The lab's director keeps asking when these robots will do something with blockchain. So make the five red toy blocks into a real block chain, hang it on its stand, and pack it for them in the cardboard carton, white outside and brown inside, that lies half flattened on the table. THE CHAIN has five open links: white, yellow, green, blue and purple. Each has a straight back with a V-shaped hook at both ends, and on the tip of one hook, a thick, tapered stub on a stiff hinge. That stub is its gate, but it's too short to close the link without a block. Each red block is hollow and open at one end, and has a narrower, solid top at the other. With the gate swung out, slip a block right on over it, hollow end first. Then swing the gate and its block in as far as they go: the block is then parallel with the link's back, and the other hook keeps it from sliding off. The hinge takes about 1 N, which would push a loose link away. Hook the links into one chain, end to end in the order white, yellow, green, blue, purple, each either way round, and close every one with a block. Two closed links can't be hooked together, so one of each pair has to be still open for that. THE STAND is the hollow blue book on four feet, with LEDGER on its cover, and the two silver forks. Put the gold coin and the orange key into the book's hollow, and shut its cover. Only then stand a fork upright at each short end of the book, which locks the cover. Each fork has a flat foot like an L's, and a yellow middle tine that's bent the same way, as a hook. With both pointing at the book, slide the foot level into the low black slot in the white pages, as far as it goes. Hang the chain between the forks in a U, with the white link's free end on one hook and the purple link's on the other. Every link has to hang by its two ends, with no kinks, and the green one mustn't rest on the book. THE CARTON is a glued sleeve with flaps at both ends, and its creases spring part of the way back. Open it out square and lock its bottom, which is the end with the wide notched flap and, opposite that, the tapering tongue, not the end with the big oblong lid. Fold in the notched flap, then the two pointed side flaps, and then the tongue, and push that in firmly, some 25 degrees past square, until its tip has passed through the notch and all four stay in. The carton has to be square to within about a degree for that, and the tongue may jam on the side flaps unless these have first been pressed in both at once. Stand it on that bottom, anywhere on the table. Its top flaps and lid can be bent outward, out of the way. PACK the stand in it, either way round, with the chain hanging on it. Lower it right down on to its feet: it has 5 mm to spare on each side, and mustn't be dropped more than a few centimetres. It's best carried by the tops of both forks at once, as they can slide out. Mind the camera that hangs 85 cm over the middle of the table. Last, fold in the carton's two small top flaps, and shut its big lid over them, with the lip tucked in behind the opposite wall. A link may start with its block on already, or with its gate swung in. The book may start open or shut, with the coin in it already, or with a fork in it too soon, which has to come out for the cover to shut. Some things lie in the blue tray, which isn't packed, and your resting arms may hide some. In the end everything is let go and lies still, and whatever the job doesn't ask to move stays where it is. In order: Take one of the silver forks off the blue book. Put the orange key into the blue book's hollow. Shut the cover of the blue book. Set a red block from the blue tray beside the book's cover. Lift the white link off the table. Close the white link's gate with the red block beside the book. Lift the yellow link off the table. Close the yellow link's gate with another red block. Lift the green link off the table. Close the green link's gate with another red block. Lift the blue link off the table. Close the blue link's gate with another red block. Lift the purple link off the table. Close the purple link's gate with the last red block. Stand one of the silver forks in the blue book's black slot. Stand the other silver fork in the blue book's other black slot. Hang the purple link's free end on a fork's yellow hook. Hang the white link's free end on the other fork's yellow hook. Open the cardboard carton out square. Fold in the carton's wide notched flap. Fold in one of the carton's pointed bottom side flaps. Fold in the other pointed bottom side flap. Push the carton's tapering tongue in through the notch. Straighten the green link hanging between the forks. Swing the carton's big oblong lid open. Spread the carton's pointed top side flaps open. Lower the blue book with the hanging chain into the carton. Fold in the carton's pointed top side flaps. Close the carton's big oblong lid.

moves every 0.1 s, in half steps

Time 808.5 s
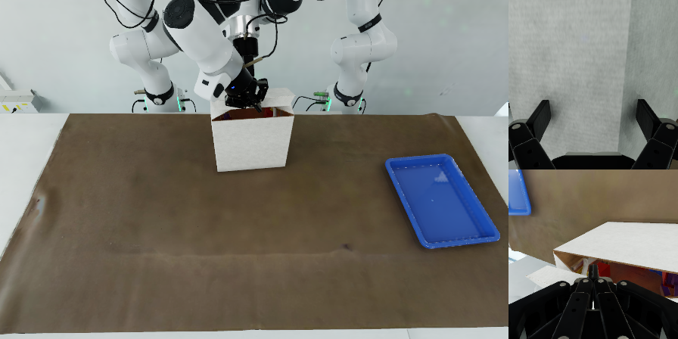C554 R508648410547586518412548499000e415584501 L500657431506570429493571570087e584603559

R490512500504500506500 L510520500
R490508504504498506500 L510520500
R488506506504498506500 L508520500
R488504508504498506500 L508520500
